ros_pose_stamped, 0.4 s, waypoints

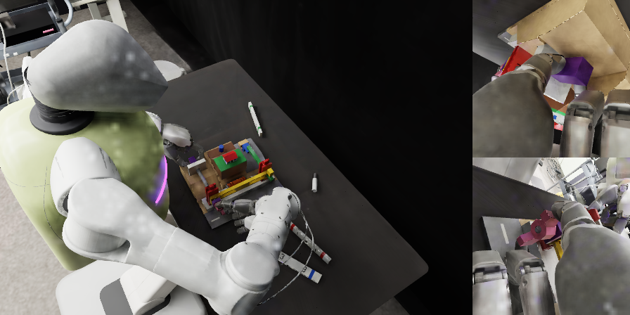R 286 -132 70, -82 53 -22, -25 2 97, 50, tips -47 -63 203, -43 -122 201, -20 -74 103, 1 -77 96, 20 -84 87. L 292 80 70, 16 -48 -86, 99 10 12, 20, tips -43 79 197, -42 108 198, -20 74 102, 0 76 96, 18 82 86. Camera 68 -598 1023, 30 52 -80, 86 -50 0
right_pose: {position: {x: 0.2859, y: -0.1322, z: 0.0699}, orientation: {x: 0.414, y: -0.662, z: -0.565, w: 0.268}}
right_gripper: {position: 0.0500}
right_thumb: {thumb_x: -0.0466, thumb_y: -0.0627, thumb_z: 0.2028}
right_index: {index_x: -0.0429, index_y: -0.1218, index_z: 0.2014}
right_middle: {middle_x: -0.0197, middle_y: -0.0743, middle_z: 0.1029}
right_ring: {ring_x: 0.0009, ring_y: -0.0771, ring_z: 0.0963}
right_little: {little_x: 0.0202, little_y: -0.0840, little_z: 0.0866}
left_pose: {position: {x: 0.2918, y: 0.0804, z: 0.0704}, orientation: {x: 0.659, y: 0.705, z: -0.126, w: 0.229}}
left_gripper: {position: 0.0195}
left_thumb: {thumb_x: -0.0431, thumb_y: 0.0787, thumb_z: 0.1971}
left_index: {index_x: -0.0417, index_y: 0.1077, index_z: 0.1977}
left_middle: {middle_x: -0.0196, middle_y: 0.0738, middle_z: 0.1017}
left_ring: {ring_x: 0.0002, ring_y: 0.0758, ring_z: 0.0963}
left_little: {little_x: 0.0176, little_y: 0.0819, little_z: 0.0862}

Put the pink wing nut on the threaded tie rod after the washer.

right_pose: {position: {x: 0.2853, y: -0.1328, z: 0.0706}, orientation: {x: 0.415, y: -0.662, z: -0.564, w: 0.268}}
right_gripper: {position: 0.0650}
right_thumb: {thumb_x: -0.0479, thumb_y: -0.0596, thumb_z: 0.2033}
right_index: {index_x: -0.0441, index_y: -0.1248, index_z: 0.2018}
left_pose: {position: {x: 0.2917, y: 0.0803, z: 0.0704}, orientation: {x: 0.658, y: 0.706, z: -0.125, w: 0.229}}
left_gripper: {position: 0.0000}
left_thumb: {thumb_x: -0.0435, thumb_y: 0.0781, thumb_z: 0.1974}
left_index: {index_x: -0.0417, index_y: 0.1076, index_z: 0.1977}
